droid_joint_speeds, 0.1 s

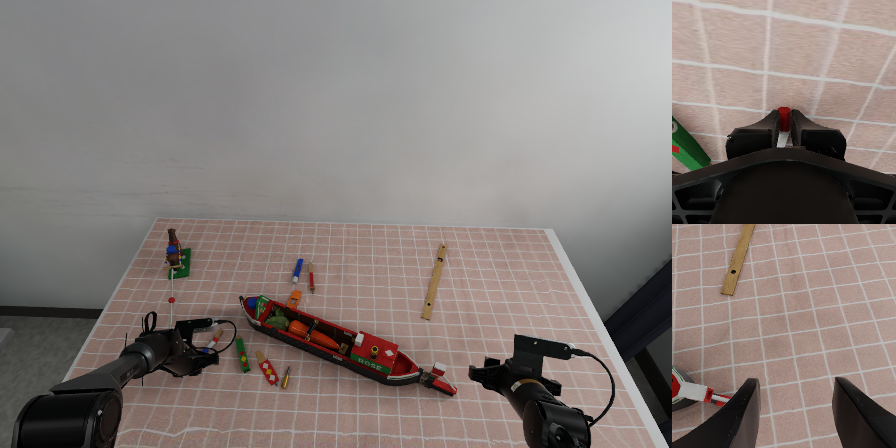R joints -11 50 -41 1 41 -2, 255 -341 214, 67 -11 -73, -16 -99 0, 39. L joints 7 100 -46 -4 30 2, 312 324 13, 19 2 -98, -11 99 -1, 11. Camera -43 -37 890, 70 2 -71, 3 -100 0

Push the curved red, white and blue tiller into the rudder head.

[0.00, 0.00, 0.00, 0.00, 0.00, 0.00, 0.61, 0.00, -0.14, -0.14, 0.02, 0.26, 0.01, 1.00]
